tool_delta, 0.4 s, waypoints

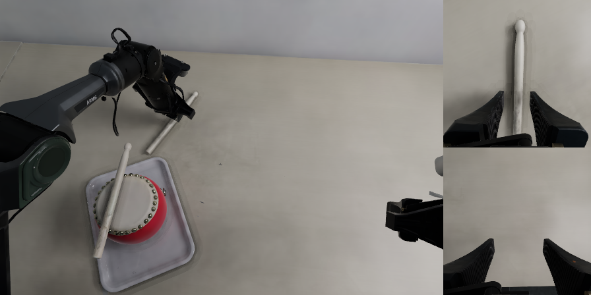R 298 405 108, 4 88 48, 100 0 -9, 68. L -130 578 415, 9 98 16, 86 0 -51, 36. Camera 619, 0 88 48, 100 0 0

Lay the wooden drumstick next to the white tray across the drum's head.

R500500500500500500499 L492502526500499500500
